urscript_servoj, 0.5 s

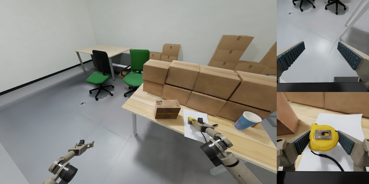R joints 124 -85 61 90 -17 -67 -138, 595 -452 53, 77 -13 -62, -17 -98 0, 60. L joints -83 -91 108 -99 24 41 -28, 512 427 -129, 68 -1 -74, 1 -100 2, 76. Base. Camera 166 -2 686, 79 0 -61, -1 -100 0
servoj([2.1667, -1.4795, 1.0706, 1.5758, -0.3006, -1.1770, -2.4134]) # right
rq_move(53) # right
servoj([-1.4462, -1.5907, 1.8826, -1.7224, 0.4248, 0.7198, -0.4809]) # left
rq_move(0) # left
set_base([0.000, 0.000, 0.0000])

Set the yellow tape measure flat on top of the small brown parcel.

servoj([2.4602, -1.4766, 1.0266, 1.7714, -0.1103, -1.6096, -2.4927]) # right
rq_move(191) # right
set_base([0.000, 0.000, -0.0001])
